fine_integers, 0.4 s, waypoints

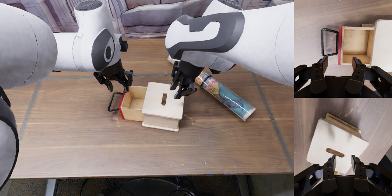R 533 -110 185, -8 29 -95, -96 -26 0, 33. L 568 96 165, -2 -11 -99, -20 -97 12, 50. Camera 88 8 792, 57 -2 -82, -3 -100 0
53299,-10997,18502,-23293,17798,3653,3301,56765,9639,16499,30097,-3079,-188,4989

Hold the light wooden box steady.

54020,-11650,13889,-23308,17797,3670,3330,58282,8362,9496,29882,-3423,-245,5000
